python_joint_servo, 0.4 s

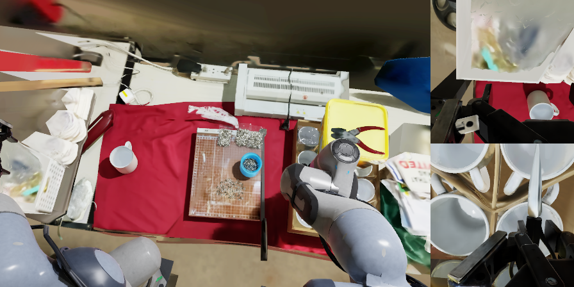R joints -25 -5 28 -152 4 148 -13, 423 -232 106, 0 0 -100, -21 98 0, 29. L joints 48 -23 10 -130 4 107 132, 219 622 350, 0 0 -100, 97 25 0, 88. Camera 70 6 1212, 35 9 -93, 25 -97 0
right.servo_j([-0.443, -0.080, 0.492, -2.647, 0.067, 2.586, -0.221])
right.gripper.move(0.029)
left.servo_j([0.831, -0.403, 0.176, -2.271, 0.063, 1.862, 2.301])
left.gripper.move(0.088)

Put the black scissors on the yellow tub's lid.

right.servo_j([-0.419, -0.239, 0.466, -2.606, 0.156, 2.396, -0.288])
right.gripper.move(0.000)
left.servo_j([0.830, -0.403, 0.178, -2.271, 0.063, 1.862, 2.301])
